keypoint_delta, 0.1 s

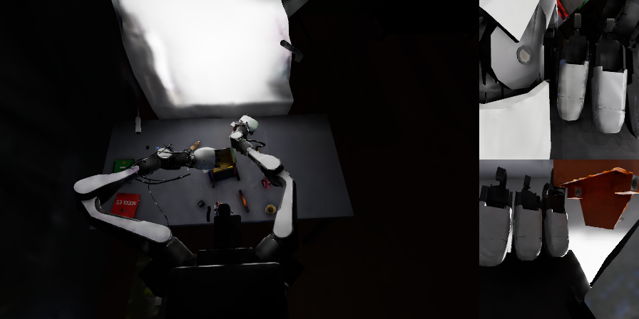R 10 1175 812, -57 70 42, -59 0 -81, 83, tips 34 130 72, 39 19 80, 24 76 9, 40 74 -4, 55 73 -17. L -142 1061 573, 2 100 2, 100 -2 5, 0, tips 34 -82 67, 32 -56 70, 19 -71 12, 33 -72 -1, 47 -71 -13. Camera 1194, 1 88 48, 100 -1 0

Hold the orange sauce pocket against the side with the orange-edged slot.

R500502500495500494504500506t500498500i500500500m500500500 L497508498496500497496500497t500500500i500500500
